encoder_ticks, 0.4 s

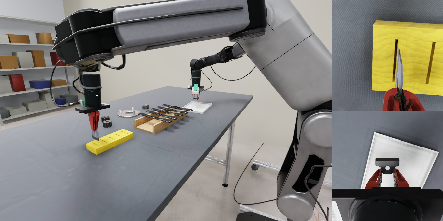R joints 21 116 -60 -25 -84 -51, 363 -413 59, 4 -15 -99, -94 -33 1, 22. L joints -28 131 -82 13 82 -44, 455 357 92, 1 5 -100, -12 -99 -5, 1. Camera -85 760 353, 48 -82 -30, -86 -51 0
2283,3363,1363,1765,1089,1462,22,1732,3537,1112,2200,2976,1552,1

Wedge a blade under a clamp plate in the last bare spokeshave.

2358,3425,1399,1902,1137,1599,5,1698,3524,1171,2101,2910,1543,0
